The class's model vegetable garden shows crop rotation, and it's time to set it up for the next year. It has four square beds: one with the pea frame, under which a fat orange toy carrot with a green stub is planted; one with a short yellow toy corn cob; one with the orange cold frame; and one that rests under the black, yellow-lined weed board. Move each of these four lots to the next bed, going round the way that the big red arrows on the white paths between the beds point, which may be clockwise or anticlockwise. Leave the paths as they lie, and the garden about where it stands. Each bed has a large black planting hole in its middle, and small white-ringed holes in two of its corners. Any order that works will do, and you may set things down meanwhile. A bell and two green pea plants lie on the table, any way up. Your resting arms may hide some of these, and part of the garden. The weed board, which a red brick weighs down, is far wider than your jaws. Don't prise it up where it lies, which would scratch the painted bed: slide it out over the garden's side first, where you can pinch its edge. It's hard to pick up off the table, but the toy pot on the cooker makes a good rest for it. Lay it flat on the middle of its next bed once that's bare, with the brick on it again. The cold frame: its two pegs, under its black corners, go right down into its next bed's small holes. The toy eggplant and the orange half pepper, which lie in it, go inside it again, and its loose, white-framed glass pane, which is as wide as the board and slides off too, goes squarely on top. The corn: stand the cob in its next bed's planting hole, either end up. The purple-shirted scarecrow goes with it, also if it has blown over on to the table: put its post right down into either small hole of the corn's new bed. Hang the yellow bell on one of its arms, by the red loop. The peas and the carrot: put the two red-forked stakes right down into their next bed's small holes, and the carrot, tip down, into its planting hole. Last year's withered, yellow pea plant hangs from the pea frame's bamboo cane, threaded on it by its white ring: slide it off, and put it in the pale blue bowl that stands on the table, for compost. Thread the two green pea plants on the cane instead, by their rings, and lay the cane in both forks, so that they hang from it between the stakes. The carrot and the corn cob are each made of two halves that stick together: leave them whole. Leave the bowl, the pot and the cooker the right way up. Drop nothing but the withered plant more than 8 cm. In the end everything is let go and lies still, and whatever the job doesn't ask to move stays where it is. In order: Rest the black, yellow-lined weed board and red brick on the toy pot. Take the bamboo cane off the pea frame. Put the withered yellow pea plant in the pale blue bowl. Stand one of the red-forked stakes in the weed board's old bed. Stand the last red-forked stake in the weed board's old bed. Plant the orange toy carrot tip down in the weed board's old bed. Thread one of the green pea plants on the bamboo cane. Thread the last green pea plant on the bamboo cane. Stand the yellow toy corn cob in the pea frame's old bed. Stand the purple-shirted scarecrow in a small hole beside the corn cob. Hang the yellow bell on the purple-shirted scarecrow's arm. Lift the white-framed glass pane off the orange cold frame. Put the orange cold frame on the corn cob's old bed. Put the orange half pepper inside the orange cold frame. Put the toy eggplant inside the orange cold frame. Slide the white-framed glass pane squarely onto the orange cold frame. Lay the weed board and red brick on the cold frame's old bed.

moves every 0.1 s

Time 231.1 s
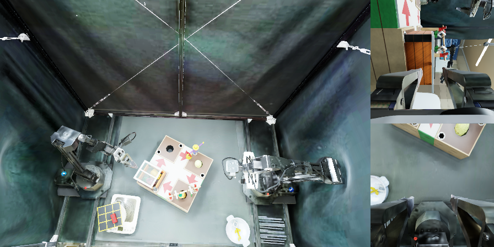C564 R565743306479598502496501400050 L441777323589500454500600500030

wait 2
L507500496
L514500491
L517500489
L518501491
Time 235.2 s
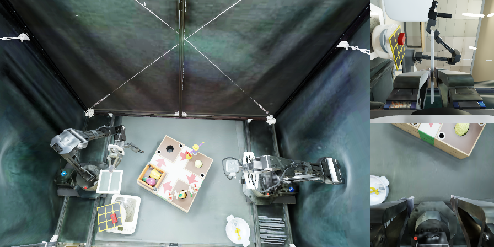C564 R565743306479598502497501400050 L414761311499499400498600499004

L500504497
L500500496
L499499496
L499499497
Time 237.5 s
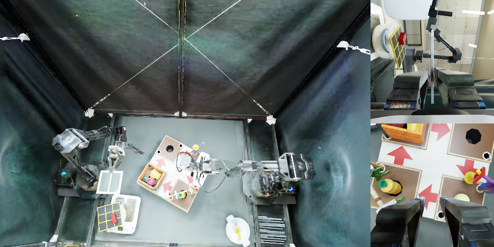C564 R508760314464592513470502405019 L413761310497499400499600499004

R424510515502510510500
R425509516502510510500
R426507516502510510500
R435507515502509509500
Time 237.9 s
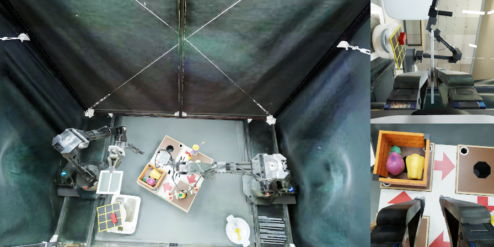C564 R482768318458589520458500409019 L413761310497499400499600499004

R442507513502508507500
R460511512502505505500
R475515511501502503500
R487504509
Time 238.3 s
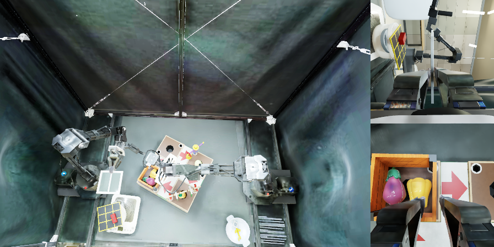C564 R469777320458588522454501411019 L413761310497499400499600499004

R494494507
R497485508501501503500
R498485507501501503500
R499485508501502503500
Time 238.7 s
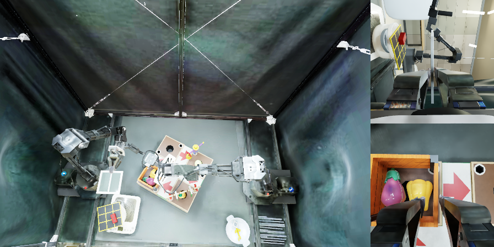C564 R468779320458588523454501411019 L413761310497499400499600499004

R499484508501501503500
R500485506500501503500
R500488503
R500490501
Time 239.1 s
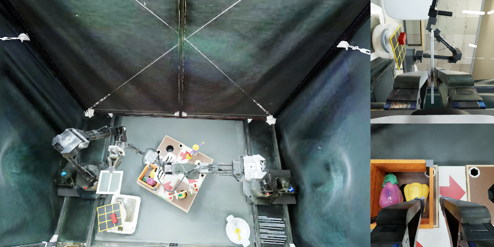C564 R468776322457587523453500412019 L413761310497499400499600499004

R500492500
R500496500
hold
hold
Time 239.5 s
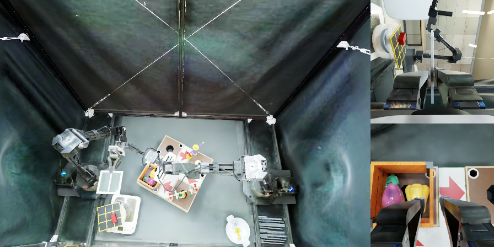C564 R468775322456587523453500412019 L413761310497499400499600499004

hold
R496508504
R491515506
R489520506
R490525505
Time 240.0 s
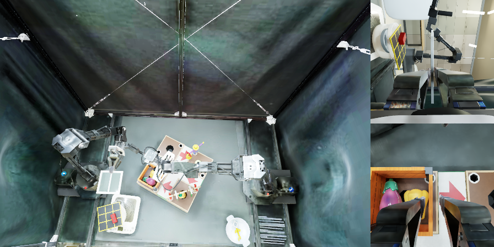C564 R466777324455586523452499412019 L413761310497499400499600499004

R494520501
R498514498
R500510498
R500510499
R500511499
R500511499
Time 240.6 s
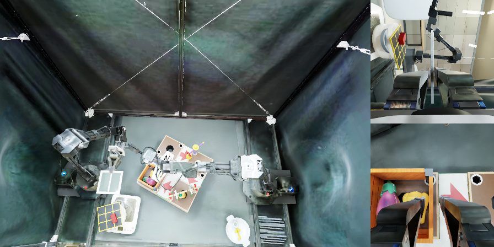C564 R465779324454586523453499412019 L413761310497499400499600499004

R500511499
R500509499
R500506499500500499481
R500503498500500500481
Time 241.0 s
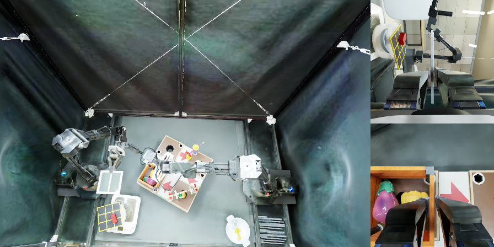C564 R465781324456587523453499412006 L413761310497499400499600499004

R500501498500500500493
R500501499500500500495
R501501500500500500495
R501501500500500500495
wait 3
R500490500
R500481501
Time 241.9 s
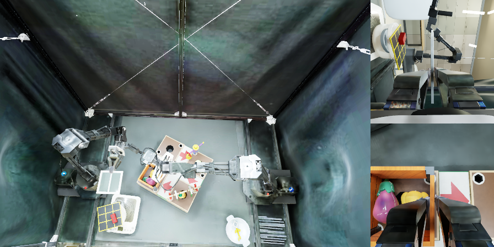C564 R465780324456587523453500412006 L413761310497499400499600499004

R500471500
R500463500
R500454500
R499445500
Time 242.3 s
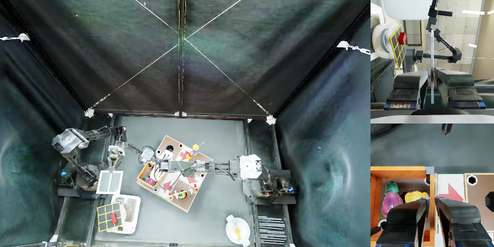C564 R465772324458588523452501412006 L413761310497499400499600499004

R512453511500518503495
R523465522500537503495
R532481529501549503495
R534490530501552502495
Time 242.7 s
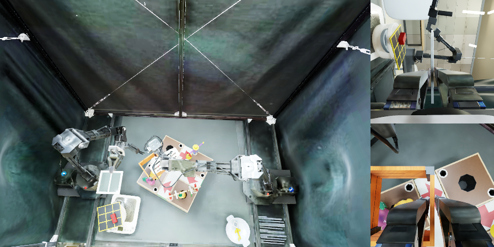C564 R473765332472587540417499444006 L413761310497499400499600499004

R536496530501553502495
R536502531501554500495
R536507532501554499495
R537507534501554499495
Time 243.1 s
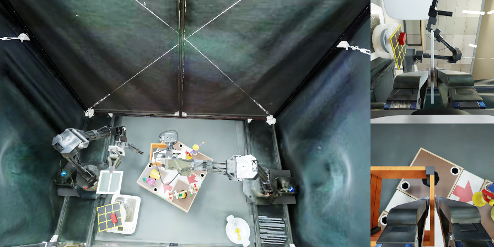C564 R485767341502587550400498509006 L413761310497499400499600499004

R532511531501546499495
R527516525500537499495
R516519514500521499495
R507520506500509499495
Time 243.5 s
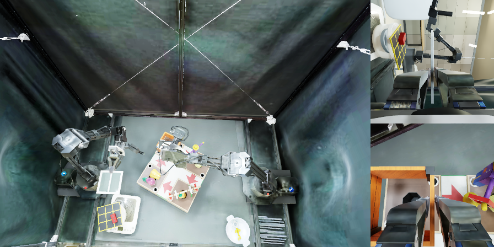C564 R493773348522586546412497547006 L413761310497499400499600499004

R504514502
R503507500
R503502500
R503500500
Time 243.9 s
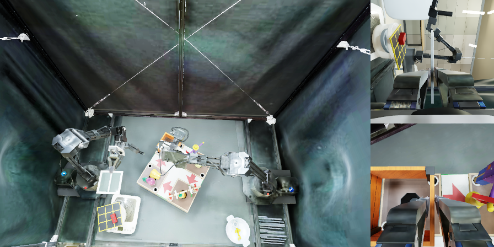C564 R493776349522586545412498548006 L413761310497499400499600499004

R504500500
R503501500
R503500500
R502499500
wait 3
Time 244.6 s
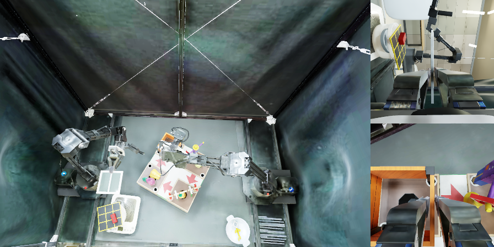C564 R493776348523586545412499548006 L413761310497499400499600499004

hold
R500501499499499500495
R499502498
R499502499
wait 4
R500503499499499499495
R501506499
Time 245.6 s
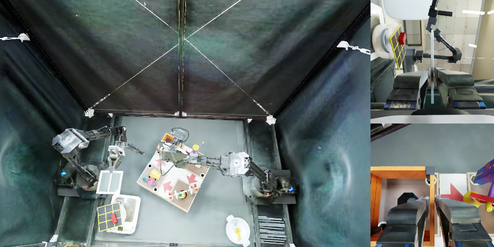C564 R493777348524586545412499548006 L413761310497499400499600499004

R501505499
R500504500
R500504500
R500505500
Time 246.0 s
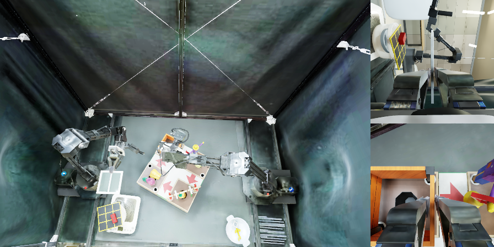C564 R494778348524586544412500547006 L413761310497499400499600499004

R500507500
R500508500
R500509500
R500507500500500499495
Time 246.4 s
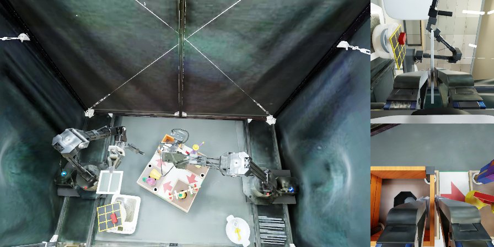C564 R494780348523586544412500547006 L413761310497499400499600499004

R499508500
R498506500500500500495
R498506500
R499506500
R499506500
R499506500
R499506500
R499506499
R499506500
R499506500
R500506500
R500503500500500500515
R499500499500500500515
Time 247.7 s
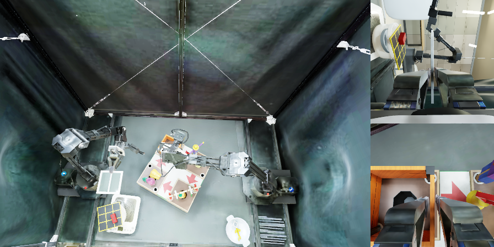C564 R493781348523586545412500547013 L413761310497499400499600499004

R500500500500500500511
hold
R498490495
R496480490
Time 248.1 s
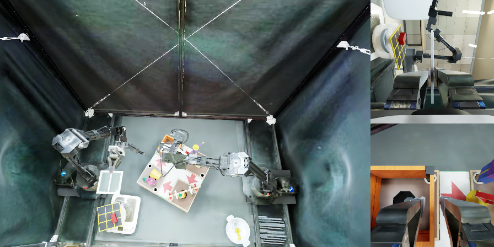C564 R493780348524586544412500547019 L413761310497499400499600499004

R489472481499493500500
R483469473497485499500
R475478465494466499513
R470490460491450498513
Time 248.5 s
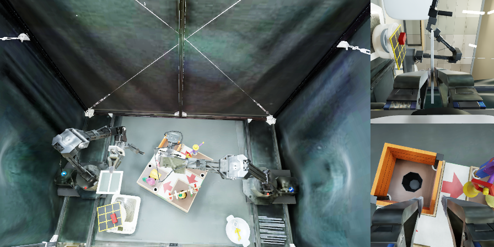C564 R487774339515588544402506521027 L413761310497499400499600499004

R467494458490442499517
R468491458490441501511
R468491458489442501507
R469492458489442501500
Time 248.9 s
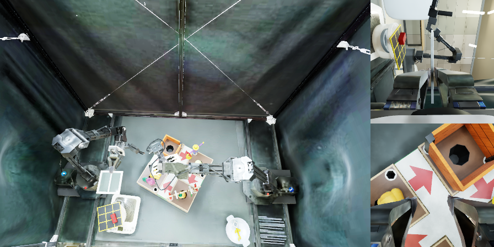C564 R476776325490594531415508447042 L413761310497499400499600499004

R473497462490450501500
R475500467491458502500
R483509479494476502500
R490517489497490502500
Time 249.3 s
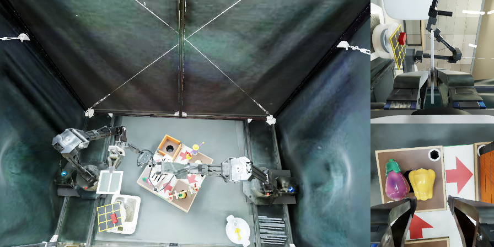C564 R470779316480597515446502416042 L413761310497499400499600499004

R494511495499497502500
R497505497
R498501497
R499499497
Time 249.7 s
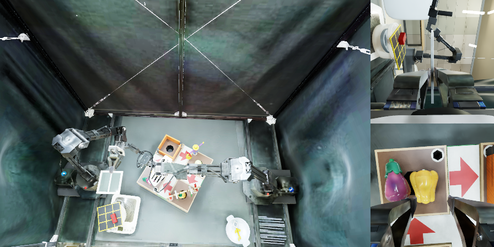C564 R469781316479597514447501415042 L413761310497499400499600499004

R499499497
R499499498
R499497498
R500498498
R499498498
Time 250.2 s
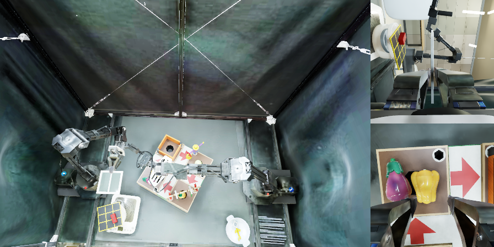C564 R469781316479597514448501415042 L413761310497499400499600499004

R499498498
R500499500
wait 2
R499505500
R497510499
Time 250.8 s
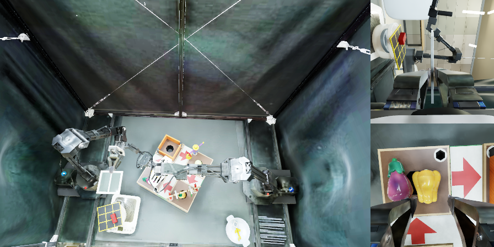C564 R469781315478597514448500414042 L413761310497499400499600499004

R496512499
R497516500
R497515499
R497514499
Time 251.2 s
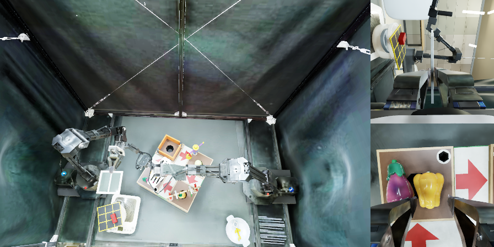C564 R467785315478596513449500414042 L413761310497499400499600499004

R497515499
R497514500
R497509501
R498503500
